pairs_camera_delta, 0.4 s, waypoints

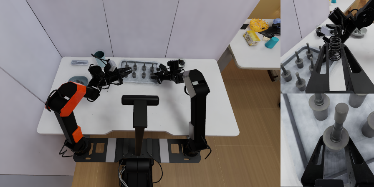R 85 -124 1046, -78 -7 62, 43 -78 45, 25. L -55 -130 818, 91 -36 22, 42 80 -44, 17. Camera 873, 2 -49 -87

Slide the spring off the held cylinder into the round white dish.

R: position x=+5 y=+0 z=-1 rotation rx=+0.0 ry=+0.1 rz=+0.4 grip=+16 | L: position x=+13 y=+7 z=+16 rotation rx=-0.3 ry=-1.3 rz=-1.8 grip=-14
